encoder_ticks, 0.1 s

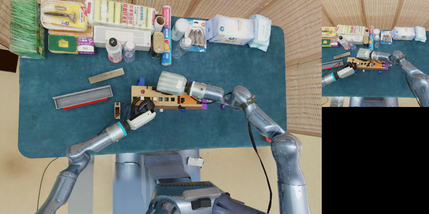R joints 87 -95 6 -41 51 -42 -125, 448 88 156, -36 23 -90, 26 96 14, 0, tips -12 101 103, -34 106 135, -40 78 98, -55 78 85, -68 79 71. L joints -13 -85 -50 -81 -1 -47 -151, 421 171 190, 87 -1 -48, -3 -100 -3, 13, tips -7 100 110, 11 112 144, 17 79 86, 33 80 75, 51 81 70. Camera 352 246 948, 4 -20 -98, -1 -98 20
3040,973,2117,1583,2629,1574,627,0,-12,101,103,-34,106,135,-40,78,98,-55,78,85,-68,79,71,1895,1084,1484,1130,2040,1516,325,13,-7,100,110,11,112,144,17,79,86,33,80,75,51,81,70

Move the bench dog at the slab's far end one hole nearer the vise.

3039,971,2107,1575,2622,1587,621,0,-13,101,103,-34,105,135,-40,78,98,-55,78,85,-68,79,71,1892,1073,1488,1148,2044,1502,332,0,-7,100,111,11,111,143,17,79,86,33,80,75,51,81,70
